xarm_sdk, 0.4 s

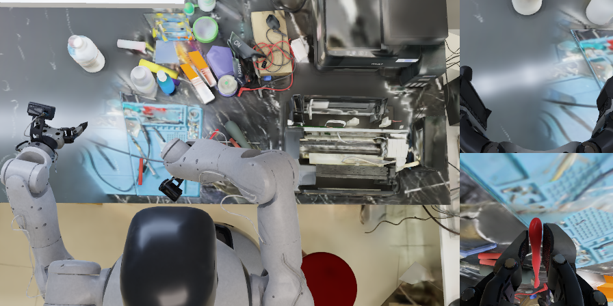R 336 28 60, 3 0 -100, 58 81 2, 15. L 447 404 173, 77 -13 -62, -16 -99 1, 121. Camera 193 -103 1484, 13 0 -99, 4 -100 0
right.set_servo_cartesian([336.3, 27.9, 59.6, 179.1, 1.7, 144.4])
right.set_gripper_position(103)
left.set_servo_cartesian([447.0, 403.6, 173.0, 179.1, -51.4, -8.6])
left.set_gripper_position(850)

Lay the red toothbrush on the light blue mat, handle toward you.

right.set_servo_cartesian([312.3, 48.7, 56.9, 179.7, 1.5, 162.3])
right.set_gripper_position(0)
left.set_servo_cartesian([447.0, 403.4, 173.0, 179.1, -51.4, -8.6])
